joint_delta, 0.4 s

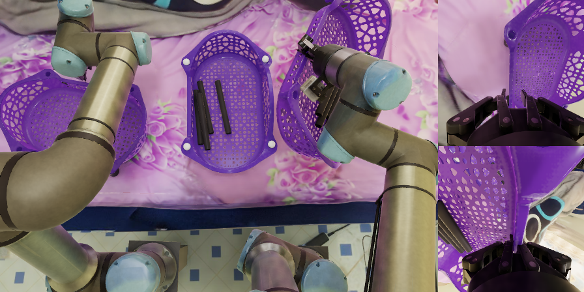R joints 67 -102 122 -148 -61 23, 564 -177 351, 68 26 -69, 33 73 60, 5. L joints 92 -67 93 -114 -71 -77, 599 471 151, -7 33 -94, -98 17 13, 40. Camera 121 13 1039, 26 2 -96, 3 -100 -2

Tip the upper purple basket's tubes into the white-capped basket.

R580496496473625554495 L500500500500500500499
